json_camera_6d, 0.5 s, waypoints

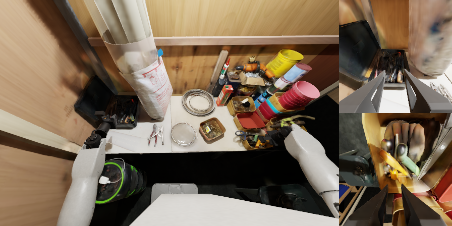R 732 212 804, 12 51 85, -9 -85 52, 31. L -385 21 716, -3 -61 79, 100 -2 2, 44. Base. Head 0 56. Camera 872, 0 -56 -83
{"right": {"position": [0.732, 0.212, 0.804], "rotation": [-0.989, 0.140, 0.055, -0.092, -0.849, 0.520], "gripper": 0.031}, "left": {"position": [-0.385, 0.021, 0.716], "rotation": [-0.009, -0.789, -0.614, 1.000, -0.024, 0.016], "gripper": 0.044}, "base": [0.000, 0.000, 0.000], "head": [0.000, 0.974]}

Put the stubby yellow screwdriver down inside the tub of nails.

{"right": {"position": [0.735, 0.236, 0.841], "rotation": [-0.987, 0.153, 0.043, -0.108, -0.844, 0.526], "gripper": 0.030}, "left": {"position": [-0.385, 0.021, 0.716], "rotation": [-0.009, -0.788, -0.615, 1.000, -0.024, 0.016], "gripper": 0.045}, "base": [0.000, 0.000, 0.000], "head": [0.000, 0.972]}
